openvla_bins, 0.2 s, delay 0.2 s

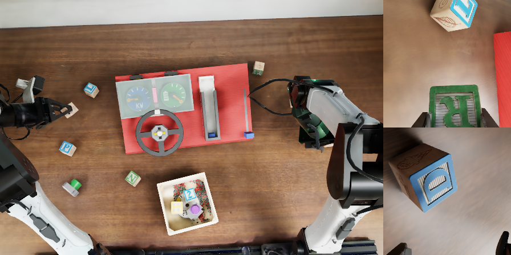R 386 49 875, 61 49 62, 77 -16 -62, 54. L -362 -47 902, 62 -11 78, 74 -26 -63, 30. Camera 895, 1 -36 -93

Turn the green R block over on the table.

129 128 128 115 105 114 140 123 128 128 153 125 145 0
